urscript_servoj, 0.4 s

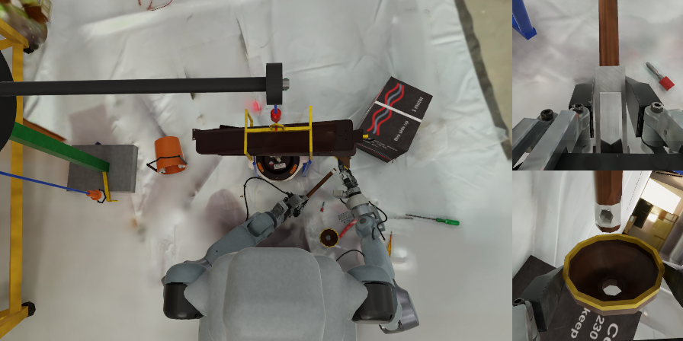R joints -81 66 19 70 -96 -2 30, 440 -273 132, 94 26 -23, 8 47 88, 80. L joints 68 -72 21 -83 -13 18 2, 296 -121 64, 42 -62 -66, -75 -65 13, 23. Camera 127 -7 1591, 19 7 -98, 1 -100 -6
servoj([-1.4084, 1.1559, 0.3333, 1.2176, -1.6821, -0.0390, 0.5321]) # right
rq_move(54) # right
servoj([1.1861, -1.2635, 0.3610, -1.4481, -0.2317, 0.3144, 0.0359]) # left
rq_move(197) # left

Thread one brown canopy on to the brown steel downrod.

servoj([-1.4502, 1.1950, 0.3094, 1.2171, -1.7097, -0.0945, 0.5524]) # right
rq_move(157) # right
rq_move(255) # left
